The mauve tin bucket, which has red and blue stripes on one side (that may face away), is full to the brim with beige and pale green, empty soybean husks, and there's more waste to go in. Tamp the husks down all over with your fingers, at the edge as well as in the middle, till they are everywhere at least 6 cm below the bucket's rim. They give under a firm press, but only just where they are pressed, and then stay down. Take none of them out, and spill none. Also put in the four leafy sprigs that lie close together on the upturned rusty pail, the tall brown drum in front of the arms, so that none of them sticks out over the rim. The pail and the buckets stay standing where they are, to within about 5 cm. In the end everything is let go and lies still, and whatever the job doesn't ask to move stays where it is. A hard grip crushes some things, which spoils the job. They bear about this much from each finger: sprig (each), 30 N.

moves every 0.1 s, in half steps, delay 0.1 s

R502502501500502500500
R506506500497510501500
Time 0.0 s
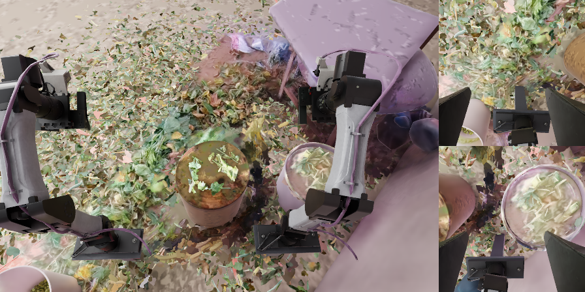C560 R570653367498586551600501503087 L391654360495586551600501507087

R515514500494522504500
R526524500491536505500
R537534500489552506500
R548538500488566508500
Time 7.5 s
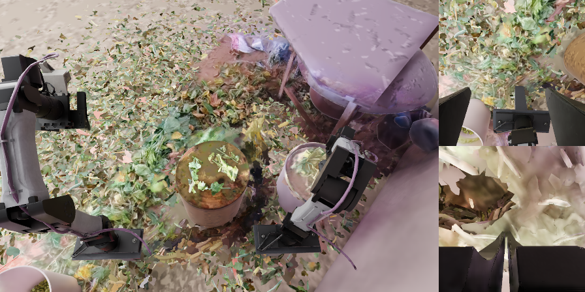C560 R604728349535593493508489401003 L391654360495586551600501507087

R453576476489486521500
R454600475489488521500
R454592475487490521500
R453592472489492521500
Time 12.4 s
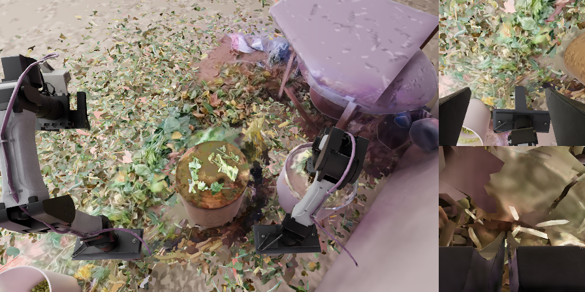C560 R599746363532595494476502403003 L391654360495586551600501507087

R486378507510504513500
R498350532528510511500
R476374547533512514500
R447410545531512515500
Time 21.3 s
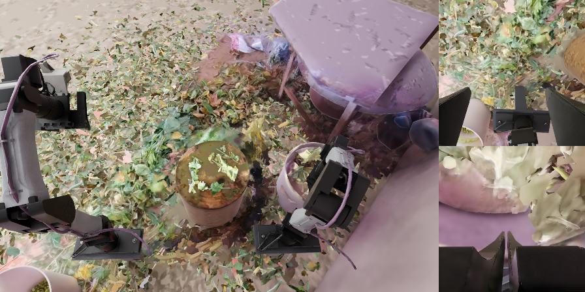C560 R591725337510599502579493439003 L391654360495586551600501507087

R575468481497446497500
R579490487498438495500
R549524492494432498500
R527546503494430498500
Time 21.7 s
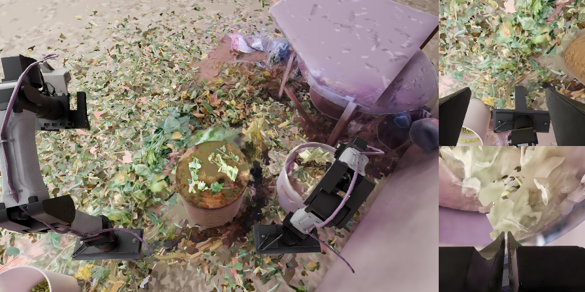C560 R603724333512599502590489459003 L391654360495586551600501507087

R488560497494448508500
R459570483492466520500
R462578488497480518500
R462598488497486518500
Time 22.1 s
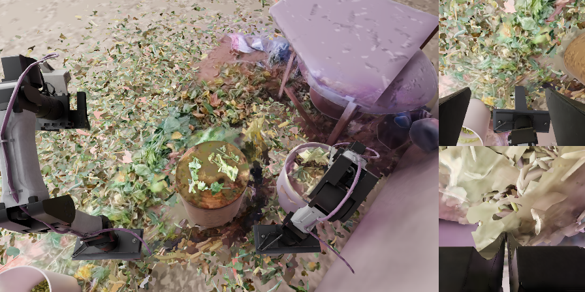C560 R605732333513599503596488475003 L391654360495586551600501507087

R460586488497488518500
R460586488497490518500
R458594487497492518500
R457586484496492520500
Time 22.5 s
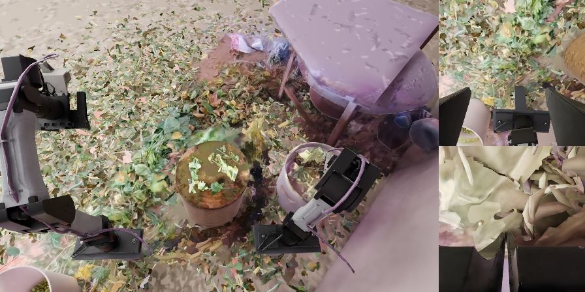C560 R606744334514599504596487477003 L391654360495586551600501507087

R455556484494492519500
R455536484496492520500
R470514488497492512500
R485498494496492505500
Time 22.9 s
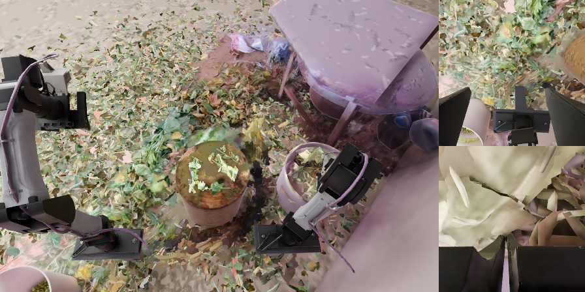C560 R606747334514599503596487477003 L391654360495586551600501507087

R484456491497486503500
R482418492497482501500
R488380504502466494500
R506360528511454485500
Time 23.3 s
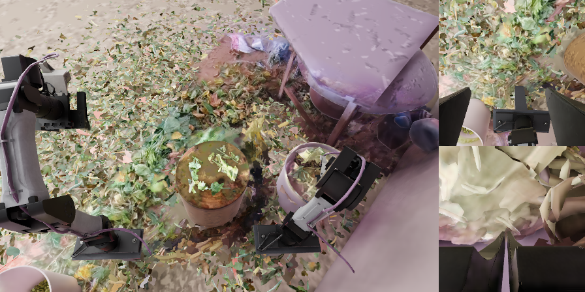C560 R601738329511599498598489482003 L391654360495586551600501507087

R538382544512450481500
R562416549509450482500
R570442544503452486500
R573472537500448489500
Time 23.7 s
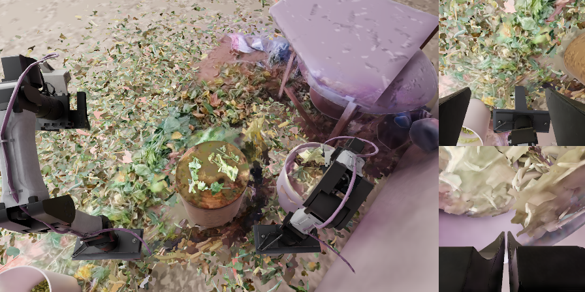C560 R609722335520598506598479503003 L391654360495586551600501507087

R574496535498444488500
R548528526499438487500
R524542521499436487500
R479560498496452505500
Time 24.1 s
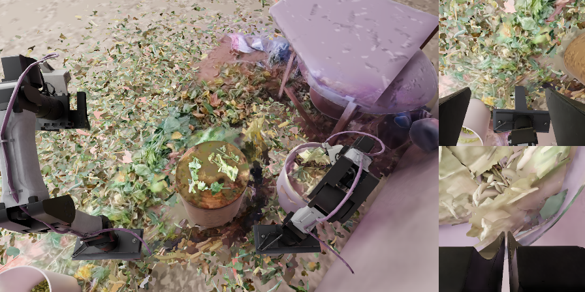C560 R620725340528595513592470526003 L391654360495586551600501507087

R449570483492468520500
R441570484495482528500
R443592487497488529500
R443616487497490529500
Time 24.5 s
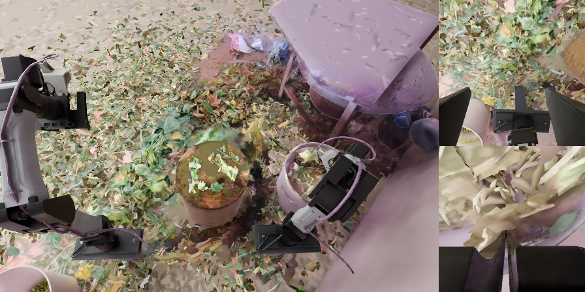C560 R619731338528595513588470536002 L391654360495586551600501507087

R443604487499490530500
R439606486499490530500
R439612486499492530500
R438604483499492530500
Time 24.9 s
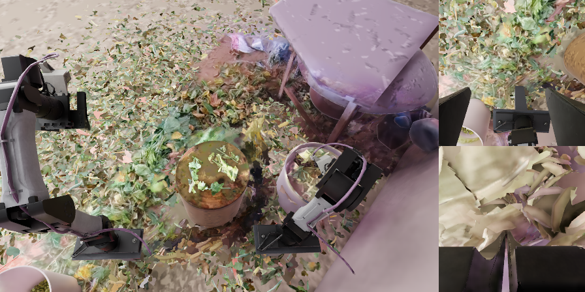C560 R620744339528595513588469537002 L391654360495586551600501507087

R436574482498492532500
R435552484499492530500
R463522495501492518500
R491496505502492505500
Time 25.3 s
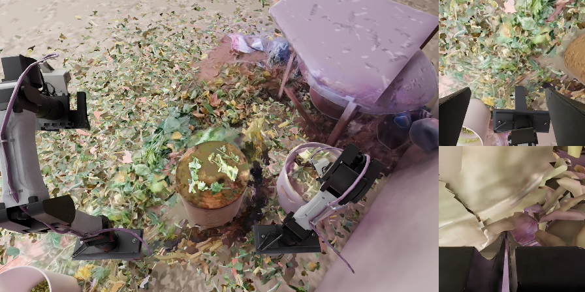C560 R620747339529595513588469537002 L391654360495586551600501507087

R488458504501492507500
R484418502501492507500
R491378511506476502500
R510352532516460493500
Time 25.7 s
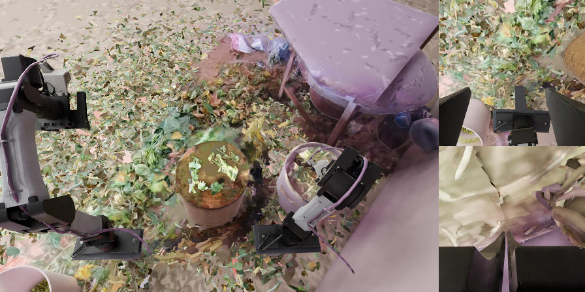C560 R616738334523597506588476541002 L391654360495586551600501507087

R527378561516450493500
R535412582513448495500
R534442590509450499500
R527476587504446502500
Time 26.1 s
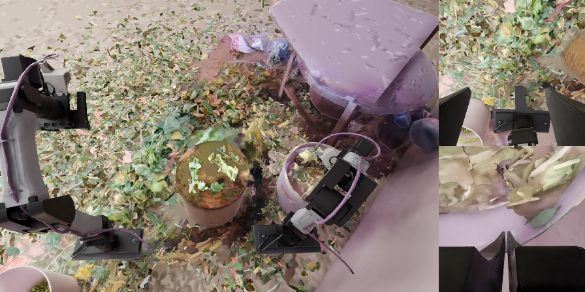C560 R623722342526595515578470556002 L391654360495586551600501507087

R525500586503440503500
R510532565501436503500
R501546550504432500500
R474558522502448510500
